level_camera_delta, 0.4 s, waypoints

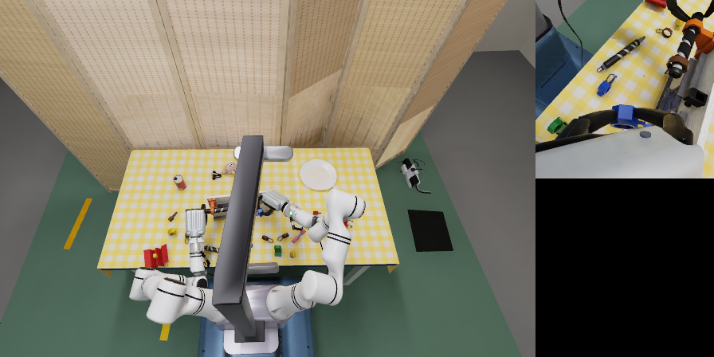R -23 1135 544, -56 79 -25, -56 -14 82, 16, tips -7 80 131, -5 120 138, -14 89 85, -32 88 81, -51 93 79. L -271 1171 557, 26 63 73, -9 -74 67, 22, tips 13 74 133, 16 120 140, 20 86 84, 37 87 77, 56 94 73. Camera 1365, 1 85 53, 100 -1 0

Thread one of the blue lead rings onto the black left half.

R455505505495515506484t500500500i500500500m500500500 L500499500499499500478t500499500i500499500m500500500
